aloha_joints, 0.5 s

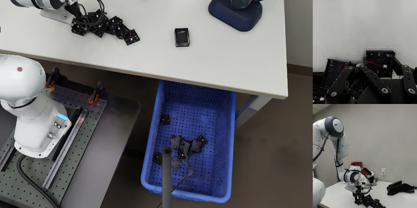R joints 10 12 -2 -150 -1 163 12, 424 66 11, 0 0 -100, 7 100 0, 58. Camera -152 -481 831, 37 12 -92, 30 -95 0
[0.182, 0.215, -0.033, -2.623, -0.012, 2.844, 0.215, 0.66]

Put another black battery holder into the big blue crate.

[0.183, 0.012, -0.035, -2.634, -0.021, 2.652, 0.222, 0.21]
